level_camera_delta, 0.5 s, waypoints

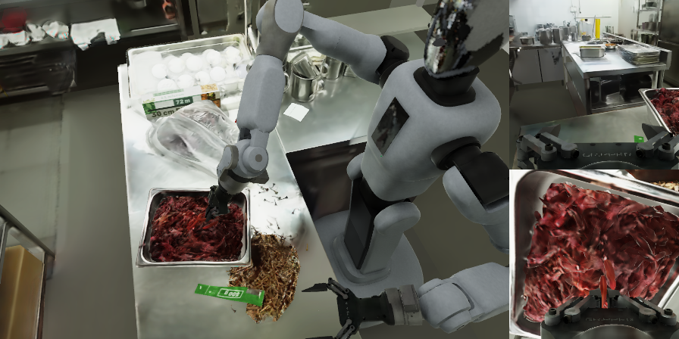R -134 941 501, -42 90 -10, 26 2 -97, 8. L 117 841 204, -96 28 0, 0 1 100, 102. Camera 1091, 1 81 59, 100 -1 0

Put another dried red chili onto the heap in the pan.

R501503499499501499499
